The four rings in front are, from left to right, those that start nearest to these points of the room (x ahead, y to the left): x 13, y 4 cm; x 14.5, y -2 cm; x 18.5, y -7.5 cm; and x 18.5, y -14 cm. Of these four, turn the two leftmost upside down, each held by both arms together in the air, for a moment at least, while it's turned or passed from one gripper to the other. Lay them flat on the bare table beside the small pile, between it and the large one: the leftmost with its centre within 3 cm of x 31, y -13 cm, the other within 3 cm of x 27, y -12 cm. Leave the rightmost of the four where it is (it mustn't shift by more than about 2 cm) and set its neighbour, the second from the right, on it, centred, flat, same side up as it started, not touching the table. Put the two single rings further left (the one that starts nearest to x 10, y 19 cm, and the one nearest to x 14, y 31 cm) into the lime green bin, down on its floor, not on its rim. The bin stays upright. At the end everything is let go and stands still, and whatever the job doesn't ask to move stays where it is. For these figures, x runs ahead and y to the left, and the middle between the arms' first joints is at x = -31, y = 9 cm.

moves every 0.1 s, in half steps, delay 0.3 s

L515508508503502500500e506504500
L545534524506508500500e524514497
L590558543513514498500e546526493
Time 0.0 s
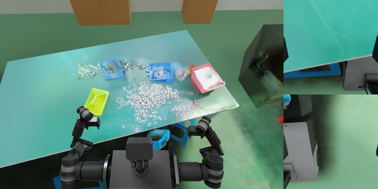C556 R599810351503600496600496495086e625781317 L389810371499600498600501502086e373781329

L632572556521522497500e566534489
L659572559527528497500e577534486
L673558552531532495500e578530481
L668538540532534494500e572526479
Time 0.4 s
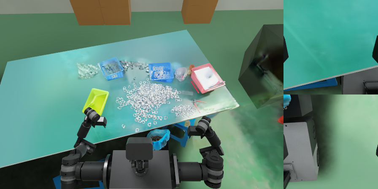C556 R599810351503600496600496495086e625781317 L405818379501600507600499494086e381785329

L639518524527528494500e560518481
L586508512517516496500e535510488
L526506501506506500500e511504494
L497506500
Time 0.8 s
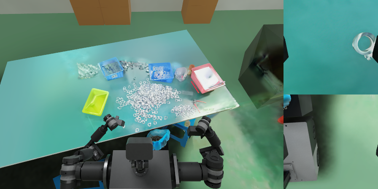C556 R599810351503600496600496495086e625781317 L441828389510595529596499471086e396791325

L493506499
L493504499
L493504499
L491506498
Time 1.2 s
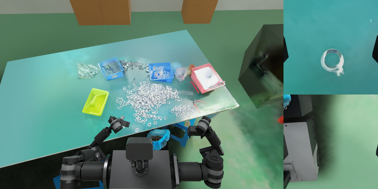C556 R599810351503600496600496495086e625781317 L450828391513593533594499466086e400792324

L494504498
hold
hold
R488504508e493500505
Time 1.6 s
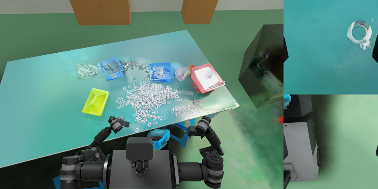C556 R599810351503600496600496495086e625781317 L449828391513593533594499466086e400792324

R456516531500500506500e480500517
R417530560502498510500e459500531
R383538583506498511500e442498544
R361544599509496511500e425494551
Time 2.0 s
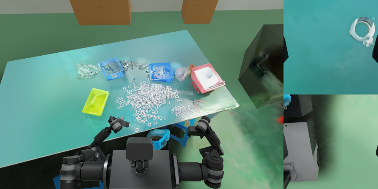C556 R597811352503600496600497494086e623781318 L449828390512594533594500466086e400792324

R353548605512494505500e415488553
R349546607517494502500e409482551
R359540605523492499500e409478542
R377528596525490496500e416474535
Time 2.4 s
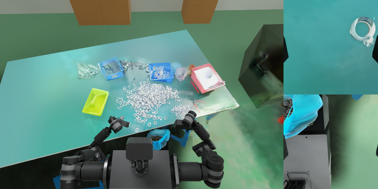C556 R576819368495600500600505496086e613781326 L449828390512594533594500466086e400792324

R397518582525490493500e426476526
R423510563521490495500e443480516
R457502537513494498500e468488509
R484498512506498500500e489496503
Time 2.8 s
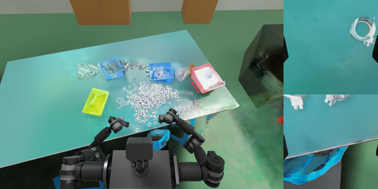C556 R546828391496599515600503502086e594776335 L449828390512594533594500466086e400792324

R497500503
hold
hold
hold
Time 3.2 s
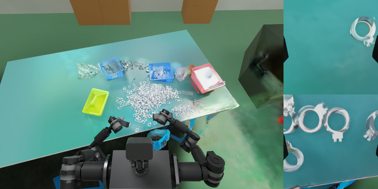C556 R534829399498597525600501507086e585773338 L449828390512594533594500466086e400792324

L526500510504504498500e510498501
L574500523512514495500e526498501
L582496522515516492500e527498500
L540496509507508495500e511500499
L507500501
hold
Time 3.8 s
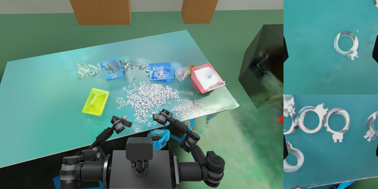C556 R534829399497597526600501507086e585773338 L458828393517591537592500460086e403792324

hold
hold
R503504497493498499460 L500504500500500500460
R505506494486494498460 L500506500500500500460
R507506495486494498460 L501506501500500500482
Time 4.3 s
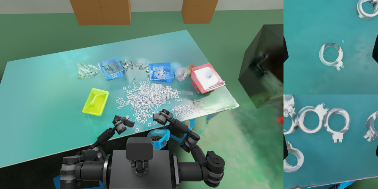C556 R534829399497597526600501507086e585773338 L461828394518590539591499458086e404791324

R503504497493498499473 L501504501500500500495
R501504499493498499491 L500504500e484496509
R503506497490496499500 L500506500e481496510
R503504497492498500500 L499506501
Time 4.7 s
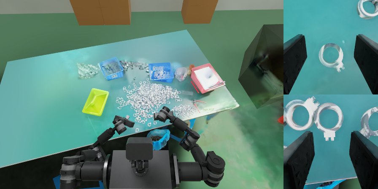C556 R537831399499598518600499510030e584771340 L461829394518590539591499458046e404791324

R501504499492498500500 L500506500
R500504500 L500506500
R499504499 L500506500
R500506500 L500506500
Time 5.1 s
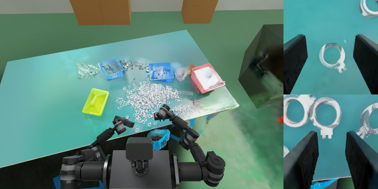C556 R538832398499599511599500512025e583769341 L461830394518590539591500458045e402791325

R500506500 L500504500
R499504499 L500504500
R500504500 L500504500
R500504500 L500504500
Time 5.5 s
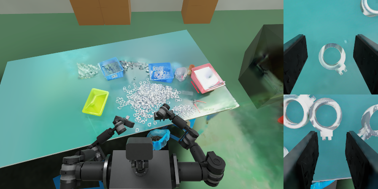C556 R537832399499599510599500512024e582768341 L461831394519590539591499458045e401791324

R500504500 L500504500
R500504500 L500506500
R499506499 L500506500
R499506499 L500504500
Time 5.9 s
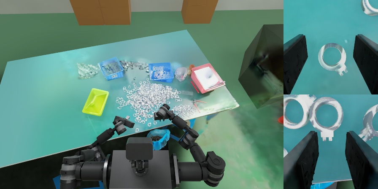C556 R537833399498599510599500512024e582768341 L461832394519590539591499458045e401791324

R500504500 L500504500
R500502500
R499502501
hold
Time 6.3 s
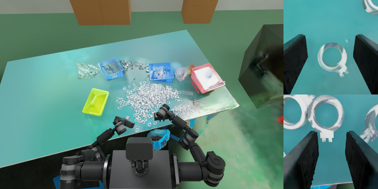C556 R537834398498599510599500512024e582769341 L461833394519590539591499458045e401792324

hold
hold
hold
R499500499
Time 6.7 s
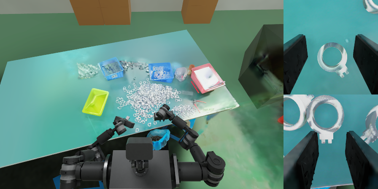C556 R537835398499599510599500512024e582769341 L461833394518590539591499458045e401792324

R497500497
R497498497
R497498497
R494500498
R496500499
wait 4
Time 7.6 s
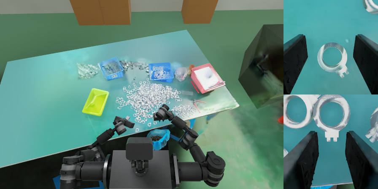C556 R536835398498599510599500512024e582769341 L461833394518590539591499458045e401792324

R500500500500500500484 L500500500500500500476
R500500500500500500484 L500502500500500500476
R500500500500500500495 L500502500500500500493
L500500500500500500495
L500500500500500500495
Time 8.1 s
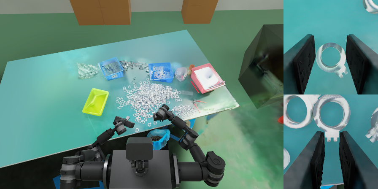C556 R536834398498599510599500512011e582769341 L461833394519590539591499458028e401792324

L500500500500500500495
R499488499 L500488500500500500505
R500476500 L500476500
R501474499 L500472500
R500472500 L501472501
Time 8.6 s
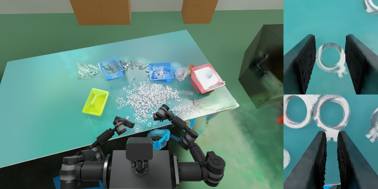C556 R536834398499599510599500512009e582769341 L461833394518590539591500458028e401792324

R500482500 L500482500
R500494500 L500494500
hold
hold
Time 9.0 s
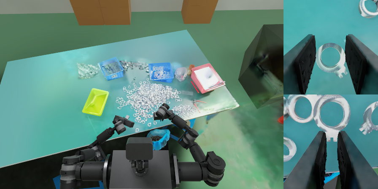C556 R536830397499600510599500512009e582767342 L461829394518591538591500458028e402790325

hold
R504500501500508500500e500502500
R516496506500526500500e500500500
R529494510499546499500e500500500
R536492508499558499500e497500500
R537492506499560499500e497500500
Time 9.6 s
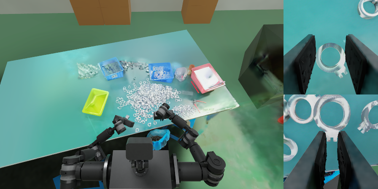C556 R537829398499600510600500506009e582767342 L461828394518591538591500458028e402790326

R531494504499550499500e497500500
R519496503500530497500e499500501
R507498501501512499500e499498501
hold
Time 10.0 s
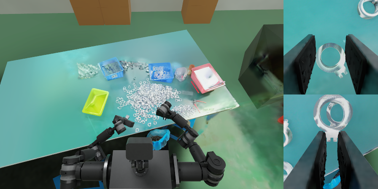C556 R544827399504600508593499464009e581767342 L461828394518591538591500458028e402790326

hold
hold
hold
L492498509501498501500e499498501
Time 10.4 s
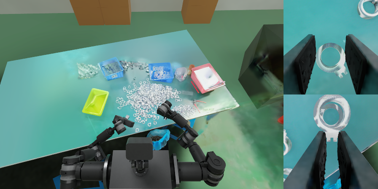C556 R545826400505600508590499456009e581767342 L461828394518591538591500458028e402790326

L467492537504494504500e496492510
L436482572506488508500e491482522
L405472598508484509500e488472532
L378460613508480509500e487466536
L358450615508476509500e485458541
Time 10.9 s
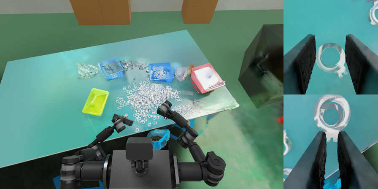C556 R545826400505600508590499456009e581767342 L456827400515590541592502461028e401789327

L348442608506474508500e484452542
L341440597504474504500e484446542
L349440580503476500500e484444539
L360446561500478494500e487442536
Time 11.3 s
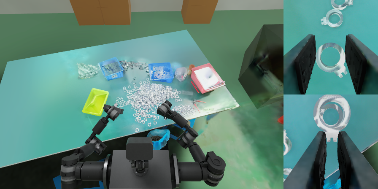C556 R545826400505600508590499456009e581767342 L433819420503589546596510474028e399782334

L381456544500482492500e491446532
L404462530498486490500e492448527
L426470520498490487500e493452523
L450476514499494489500e494462516
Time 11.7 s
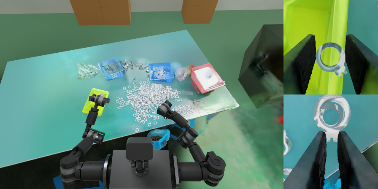C556 R545826400505600508590499456009e581767342 L397807439494588547599510493028e395770343

L468482509500496492500e495472512
L483492504e498484506
L495496503e500496503
hold
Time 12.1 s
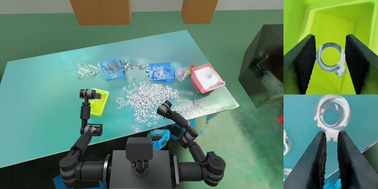C556 R545826400505600508590499456009e581767342 L382801443498589545600502500028e394761347

hold
hold
hold
L500534503e498516493
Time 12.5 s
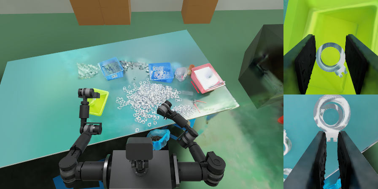C556 R545826400505600508590499456009e581767342 L381800443499589545600501500028e394760348

L500612506e497544479
L499670499e498564466
L501644490e500552470
L501562493e499522486
L499510499
hold
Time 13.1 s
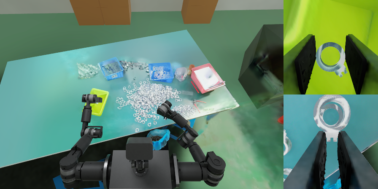C556 R545826400505600508590499456009e581767342 L381824444499589545600501500028e393767344

hold
hold
R499504499 L500502500
R497508497501500501500 L500504500
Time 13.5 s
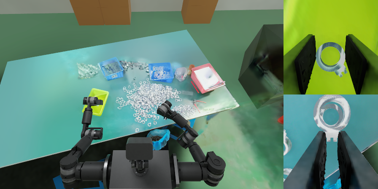C556 R545826400505600508590499456009e581767342 L381829443499589545600501500028e393769343

R499506499
R500504500501500501500 L500504500
R500506497 L500504500
R500506497503500500500 L500504500
R500506500 L500504500
R500506500 L500506500
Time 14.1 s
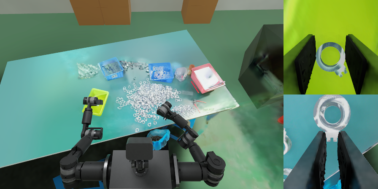C556 R545827399504599509590500456009e582768341 L381829444499589545600501500027e393769343

R500506500 L500506500
R500506500 L500504500
R500504500 L500504500
R500504500 L500504500
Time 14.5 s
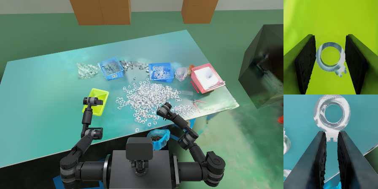C556 R544828399504599511590501456009e582769340 L381830444499589545600501500027e393770343

R500506500 L500504500
R500506500 L500504500
R500504500 L500504500
R500504500 L500506500e490504496
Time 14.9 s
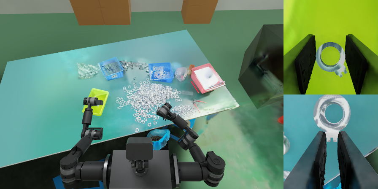C556 R544829399504599511590501456009e582770340 L381831444499589545600501500027e393770342

R500504500 L500506500e490504496
R500504500 L499504499
R500504500 L501504499
hold
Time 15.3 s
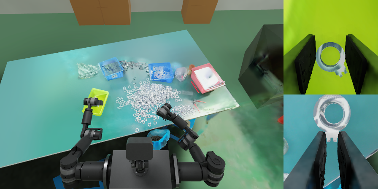C556 R544830399504599511590501456009e582770340 L381832444499589545600501500027e392770342

hold
hold
hold
R503500500
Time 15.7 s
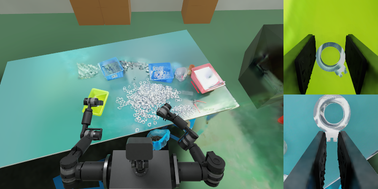C556 R544831399504599511590501456009e582770340 L381832444499589545600501500027e392770342

hold
R503502500
hold
hold
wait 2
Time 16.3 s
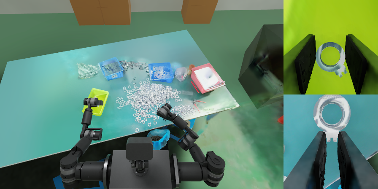C556 R545831399504599511590501456009e582771340 L381832444499589546600501500027e392770342

R500498500500500500537 L499500501501500499532
R500500500500500500537 L500500500501500499532
R500500500500500500515 L500500500500500500512
hold
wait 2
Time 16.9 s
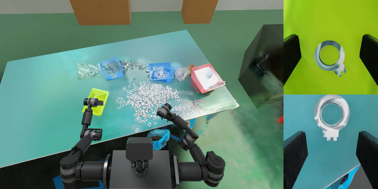C556 R545831399504599511590501456046e582771340 L381833444499589545600501500059e392771342

R500488500 L500488500
R500476500 L500476500
R500474500 L500472500
R500472500 L500472500
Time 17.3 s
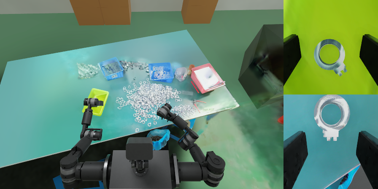C556 R545831399504599511590501456046e582771340 L381833443499589545600501500059e392771342

R500482500 L500482500
R500494500 L500494500
hold
hold
